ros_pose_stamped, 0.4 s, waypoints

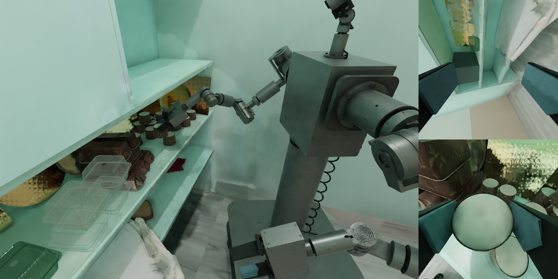R 657 -249 135, 80 17 -57, 21 -98 0, 61. L 348 417 95, 94 2 -33, -33 -1 -95, 82. Base. Head -33 40. Camera 435 695 609, -2 -86 -51, -100 3 0
right_pose: {position: {x: 0.6571, y: -0.2488, z: 0.1350}, orientation: {x: -0.881, y: -0.095, z: -0.461, w: 0.049}}
right_gripper: {position: 0.0608}
left_pose: {position: {x: 0.3485, y: 0.4170, z: 0.0947}, orientation: {x: -0.583, y: 0.568, z: -0.408, w: 0.412}}
left_gripper: {position: 0.0820}
base: {forward: 0.0000, left: 0.0000, turn_left: 0.000}
head: {pan: -0.581, tilt: 0.703}

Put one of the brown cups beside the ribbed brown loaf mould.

right_pose: {position: {x: 0.6841, y: -0.2272, z: 0.0765}, orientation: {x: -0.874, y: -0.150, z: -0.454, w: 0.081}}
right_gripper: {position: 0.0540}
base: {forward: 0.0000, left: 0.0000, turn_left: 0.001}
head: {pan: -0.578, tilt: 0.703}
